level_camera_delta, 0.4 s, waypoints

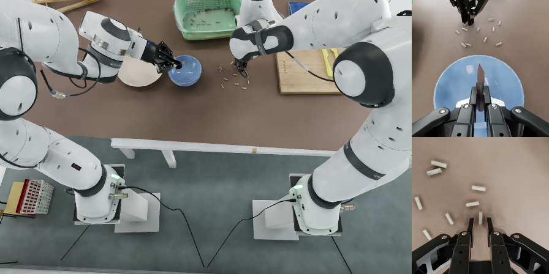R 151 909 670, -1 100 0, 54 0 84, 20. L -106 835 622, 76 65 3, 4 0 -100, 11. Camera 923, 0 93 37, 100 0 0

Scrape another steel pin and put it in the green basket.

R500503501500501499499 L500500500500500500489
